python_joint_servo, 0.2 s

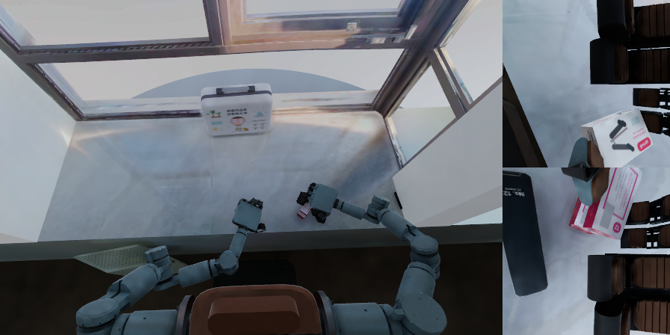R joints 154 -51 -22 52 -144 -58 29, 446 -259 72, 5 0 -100, -78 -62 -4, 30, tips -70 -75 105, -77 -118 114, -52 -124 110, -14 -82 62, 5 -92 53. L joints -117 -102 -13 70 60 -55 111, 412 1 63, 4 21 -98, 100 -1 4, 53, tips -73 74 108, -83 140 115, -57 146 113, -12 83 62, 8 92 54. Camera 77 -5 1244, 44 0 -90, -3 -100 -2
right.servo_j([2.694, -0.894, -0.390, 0.906, -2.505, -1.004, 0.506])
right.gripper.move(0.030)
right.move_thumb(-0.070, -0.075, 0.105)
right.move_index(-0.077, -0.118, 0.114)
right.move_middle(-0.052, -0.124, 0.110)
right.move_ring(-0.014, -0.082, 0.062)
right.move_little(0.005, -0.092, 0.053)
left.servo_j([-2.039, -1.772, -0.232, 1.227, 1.053, -0.961, 1.933])
left.gripper.move(0.053)
left.move_thumb(-0.073, 0.074, 0.108)
left.move_index(-0.083, 0.140, 0.115)
left.move_middle(-0.057, 0.146, 0.113)
left.move_ring(-0.012, 0.083, 0.062)
left.move_little(0.008, 0.092, 0.054)

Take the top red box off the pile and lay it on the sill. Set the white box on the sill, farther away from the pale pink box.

right.servo_j([2.690, -0.895, -0.384, 0.921, -2.501, -0.988, 0.487])
right.gripper.move(0.029)
right.move_thumb(-0.070, -0.076, 0.105)
left.servo_j([-2.051, -1.747, -0.231, 1.243, 1.038, -0.944, 1.931])
left.gripper.move(0.052)
left.move_thumb(-0.073, 0.074, 0.107)
